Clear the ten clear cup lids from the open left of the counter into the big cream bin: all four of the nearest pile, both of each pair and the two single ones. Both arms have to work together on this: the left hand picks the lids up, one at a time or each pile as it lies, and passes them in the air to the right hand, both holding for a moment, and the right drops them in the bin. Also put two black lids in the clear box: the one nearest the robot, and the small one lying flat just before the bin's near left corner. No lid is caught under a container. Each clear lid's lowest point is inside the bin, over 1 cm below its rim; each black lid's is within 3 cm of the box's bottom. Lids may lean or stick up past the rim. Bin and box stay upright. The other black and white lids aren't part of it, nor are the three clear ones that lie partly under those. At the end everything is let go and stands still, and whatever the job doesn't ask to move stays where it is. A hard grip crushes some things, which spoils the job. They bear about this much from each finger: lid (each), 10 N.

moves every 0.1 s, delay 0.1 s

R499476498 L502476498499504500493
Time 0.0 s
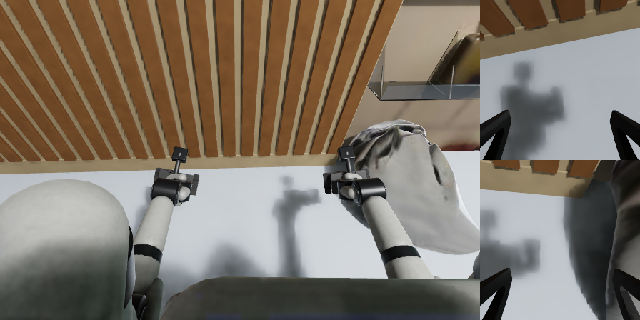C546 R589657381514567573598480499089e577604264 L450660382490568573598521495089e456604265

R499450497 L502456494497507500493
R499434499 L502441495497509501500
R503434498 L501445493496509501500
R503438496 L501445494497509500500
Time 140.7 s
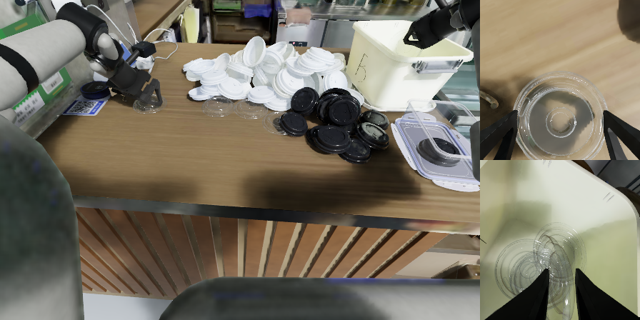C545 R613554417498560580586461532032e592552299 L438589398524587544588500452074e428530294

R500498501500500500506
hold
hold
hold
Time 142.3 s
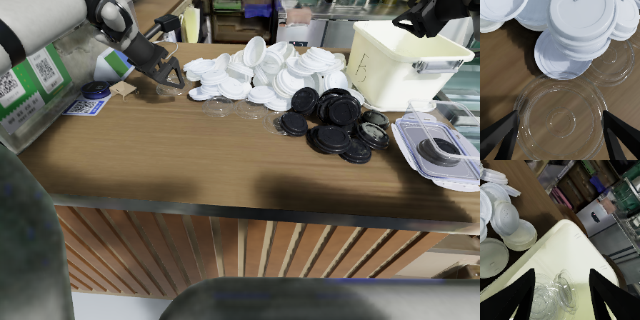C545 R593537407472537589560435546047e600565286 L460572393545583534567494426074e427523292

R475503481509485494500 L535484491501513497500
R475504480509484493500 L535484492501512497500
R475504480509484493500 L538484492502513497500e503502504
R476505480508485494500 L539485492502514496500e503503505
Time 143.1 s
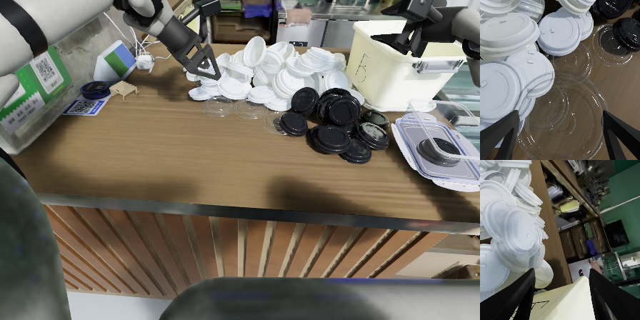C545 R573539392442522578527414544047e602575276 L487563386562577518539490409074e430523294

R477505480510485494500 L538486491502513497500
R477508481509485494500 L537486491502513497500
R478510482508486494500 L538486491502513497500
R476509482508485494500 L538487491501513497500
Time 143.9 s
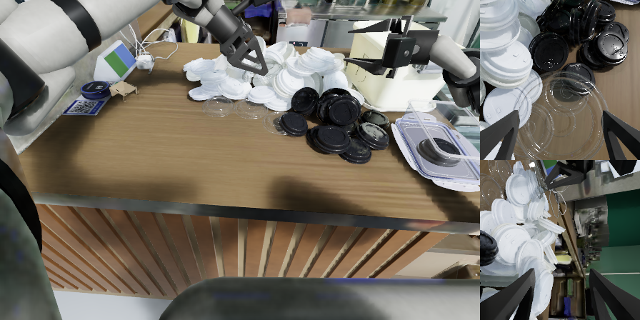C545 R554545377417518554495403524047e602576275 L515556379572570496505490401074e440524301

R475505488510486494500 L535486493502512497500
R473506489510485494500 L536483493502513496500
R472506496506491496500 L528485494502512496500
R474504502503497499500 L519489496502509497500
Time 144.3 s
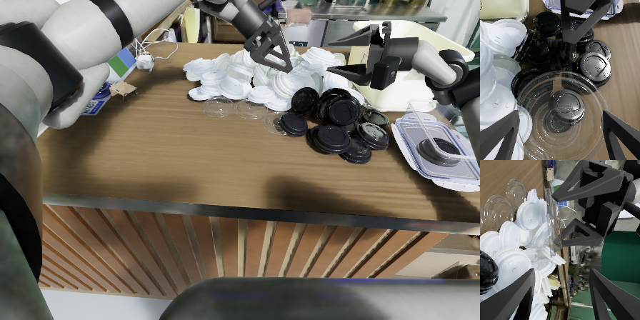C545 R544548373410520540483402510047e600574279 L528553376573566485488491401073e447525305

R478504503 L512492497501507498500
R485501501 L506494499501504499500
R488501501 L503494500
R488502503 L500494500
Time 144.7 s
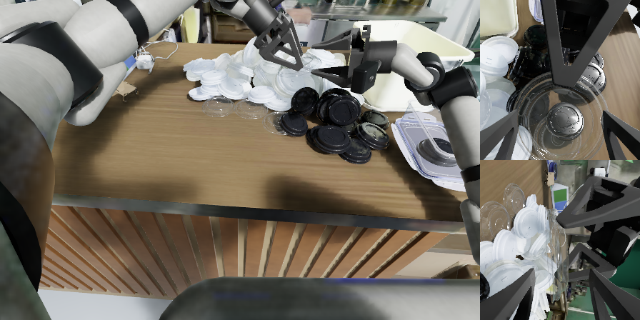C545 R537550374410519539482402508047e596576282 L532552375573565479480492402073e451525307

R487503502 L500495500
R489500502 L500495500
R492499502 L500495500
R491499502 L500495500
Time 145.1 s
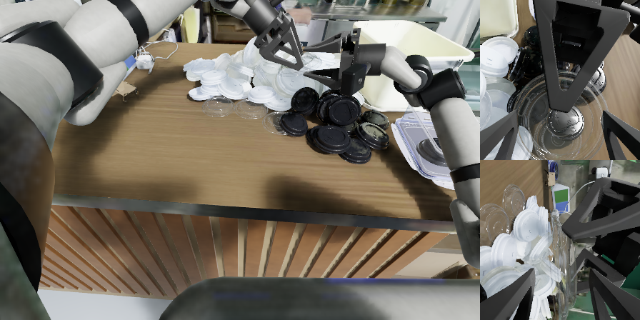C545 R533552375410519539482402508047e594577283 L532551375573565480480492402073e451525307

R492500503 L499497500
R492500502
R495499501500500500482
R497499501499500500482 Le502493499
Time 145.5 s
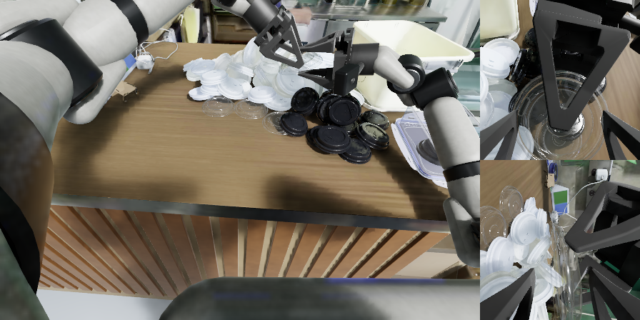C545 R531552376410519539482402508043e593578284 L533550375573565480480493402073e451525307

R497499500500500500476 Le502493499
R497499500500500500487
R498500501500500500488 L499501502
L500502501
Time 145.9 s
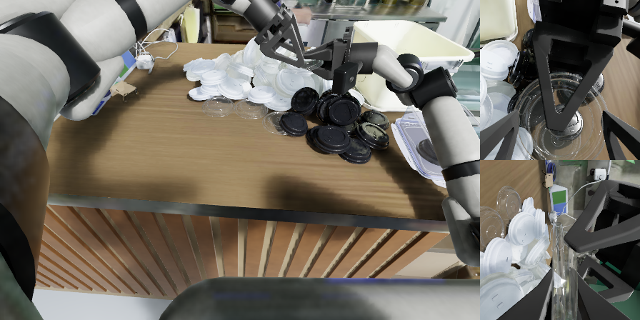C545 R530551376410518539483402508013e592578284 L533550374573565479478493403073e451523307

hold
hold
hold
hold
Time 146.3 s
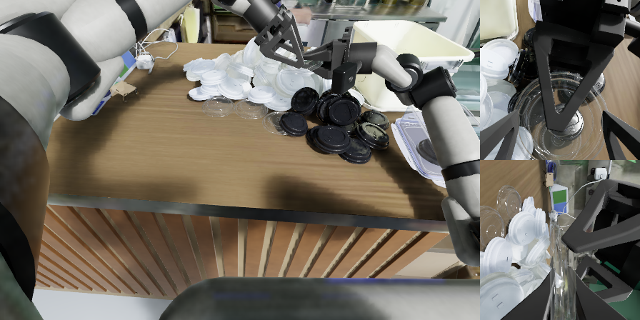C545 R530551376410519539483402508011e592578284 L533550375573565479479493403073e451523307

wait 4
R500499499 L500498501500500500510
R500498499 L500498501500500500510
R508495501497505502500 L494494500501499505507
R516492503494511503500 L488490499502497510500
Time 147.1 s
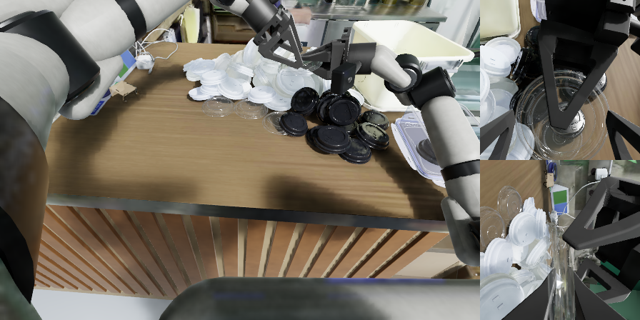C545 R530551377410519539483402509010e593578284 L532550376573565481480493402082e451522306

R526488505492514504500 L478485498502496513500
R533490508492514503500 L471487496502497513500
R534489510492514503500 L468491493501497513500
R533488511492514503500 L466494492501496513500
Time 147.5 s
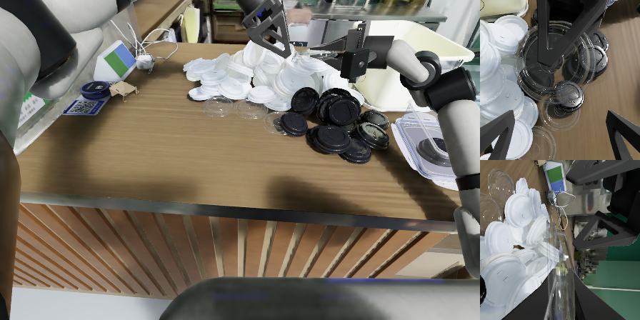C545 R539547379417519552491403521010e595580279 L523545376563577488488495401082e449515303

R533489512492514504500 L467496490501497513500
R533490512492514504500 L466497489501497512500
R533491513492513503500 L466499489501496512500
R532490513493513503500 L466500489501496513500e491480481
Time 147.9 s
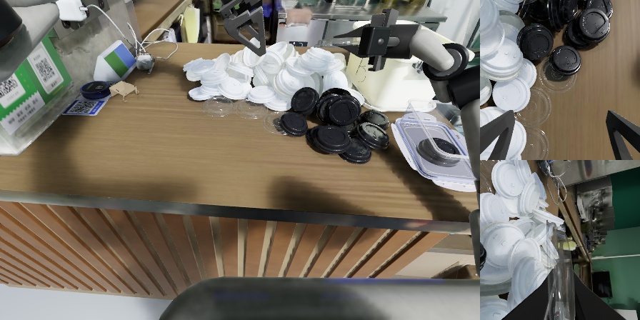C545 R552544384427521565502406533010e598580277 L510544374550586495495498400082e444508298

R533490514493514504500 L472501490501496513500e496480483
R532490514493514504500 L479498492502496512500
R532491515493513503500 L491498495502498507500
R533488515493513503500 L498500497500500503500
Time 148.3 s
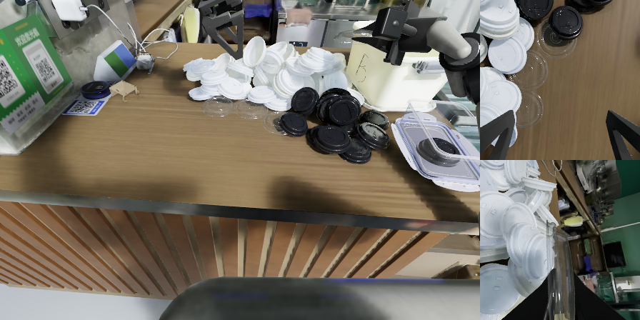C545 R563543390438525574515411542010e599579277 L499544372536593500501500400082e442502292

R535488516493514503500 L499502498
R537492517492515503500 L500503497
R536494516492515503500 L501502497
R535493516493515503500 L501502497e504494498
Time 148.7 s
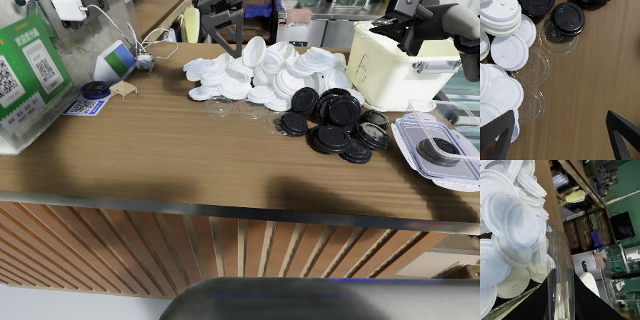C545 R575541396451531581528417548010e600575279 L499543372535594501501501400082e442501292

R535494516493514503500 L500502497e504494497
R534496516492514503500 L502499499
R534497516492514503500 L503497500
R534496515493514503500 L502499500
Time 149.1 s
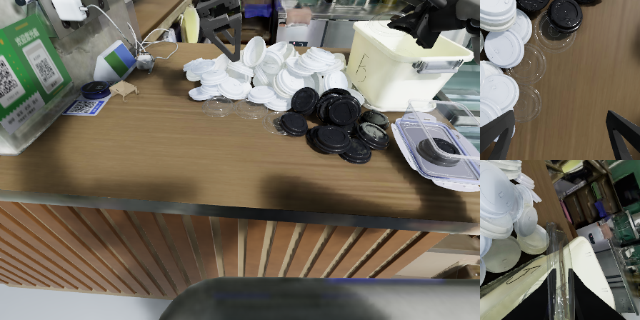C545 R588540403465538586541424550010e601569283 L498545371534594500501499400082e443500291

R535496515493514503500
R535497515492514504500
R534498514493514504500
R534497513493514504500
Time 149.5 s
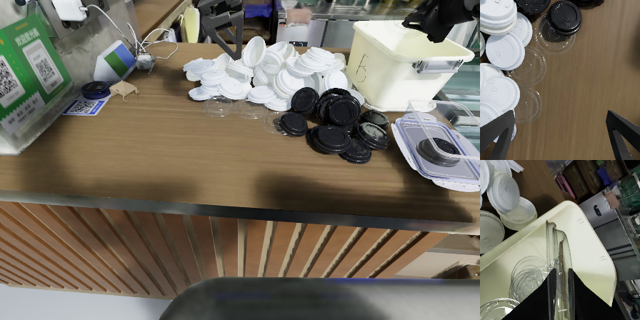C545 R601542409479547586554432550010e600562287 L499544371534594500501499400082e443500291

R524505512494514507500 Le503494497
R514510511494515510500 Le503494497
R506514511495514511500 L500498500
R506512509496512510500 L500497501
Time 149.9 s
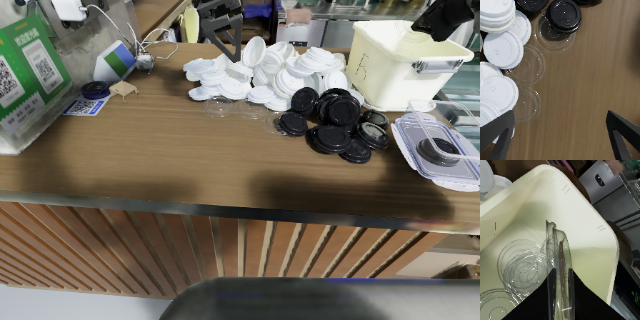C545 R609546413490554584570444544010e598557292 L499545371534594499501499400082e444499291

R507506507498510508500
R505500503499506504500
R504500503499505503500
R506502503498506504500
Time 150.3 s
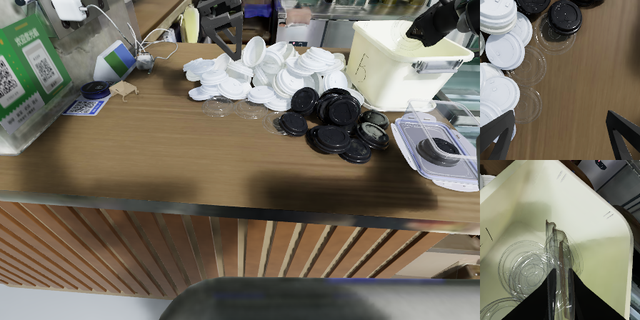C545 R610550416494556582579452539010e594556296 L499544371534594500501499400082e444498290

R506504503498506504500
R505503503499506504500
R505502503499506504500
R505503503498506505500 Le503495497
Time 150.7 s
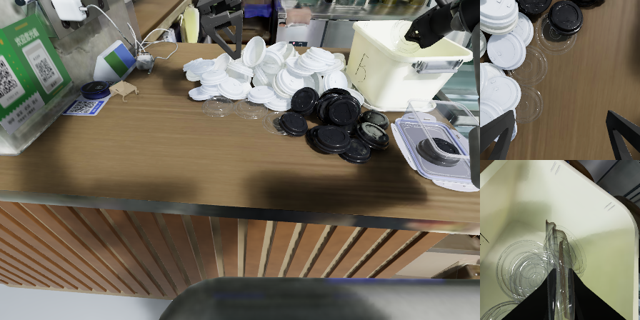C545 R611553417497558581583457534010e592554298 L499544372534594500501500400082e444498290

R505500502499504503500 Le503494497
R504496500500502501538
R504495499501501500538
R505496499501501500526
